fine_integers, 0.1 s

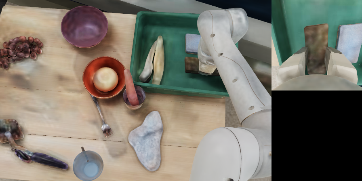R 715 -223 58, 0 0 -100, 100 -4 0, 41. Camera 217 -39 1242, 32 2 -95, 8 -100 0
71530,-22279,5796,-22648,-21770,-41,4113

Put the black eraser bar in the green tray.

71379,-22142,2719,-22595,-21782,101,0
